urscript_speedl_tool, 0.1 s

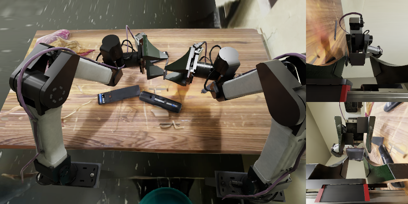R 36 476 339, -96 0 27, 0 100 -1, 51. L 20 474 372, 100 0 8, 0 -100 1, 86. Camera 628, -4 91 42, 100 4 0

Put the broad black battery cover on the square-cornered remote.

speedl(in_tool([0.000, 0.000, 0.000, 0.00, 0.00, 0.00]), a=5) # right
rq_move(157) # right
speedl(in_tool([-0.002, -0.001, 0.007, 0.00, 0.00, 0.08]), a=5) # left
rq_move(14) # left
